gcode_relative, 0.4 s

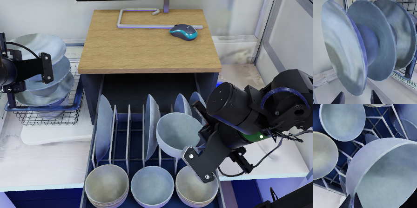R 106 -114 255, 37 42 -83, 59 59 55, 3. L 329 323 304, 82 6 -57, -57 -4 -82, 29. Camera -255 10 741, 71 -5 -70, -6 -100 1

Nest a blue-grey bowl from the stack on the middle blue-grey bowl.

T1 G91 G1 X-31.5 Y56.5 Z-68.8 A-4.8 B1.8 C-3.4 S0.0
T2 G91 G1 X-0.4 Y0.0 Z-0.4 A0.0 B0.0 C0.0 S30.2
